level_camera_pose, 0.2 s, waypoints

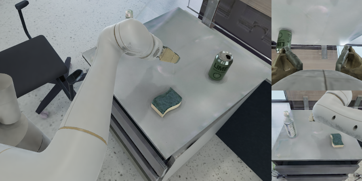R 103 524 531, 52 68 52, -70 -1 72, 111. Camera 669, 0 83 56, 100 0 0
R526631383552568552430499572111

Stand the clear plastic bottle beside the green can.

R517630386552566555428499569112
